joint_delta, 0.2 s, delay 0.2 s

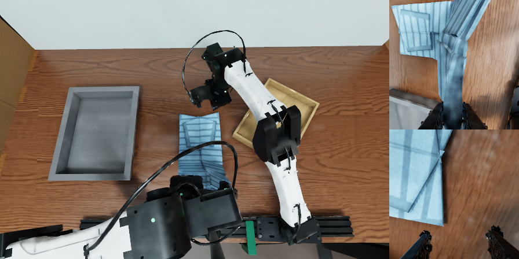R joints 27 145 135 -77 -9 -83, 441 -12 71, -3 17 -98, 95 31 3, 39. L joints -77 72 82 -90 -20 17, 107 59 265, 37 -7 -92, -93 0 -37, 12. Camera 64 35 799, 35 3 -94, 1 -100 -3

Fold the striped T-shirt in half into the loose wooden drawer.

R504464400566501513499 L500500502499499499488
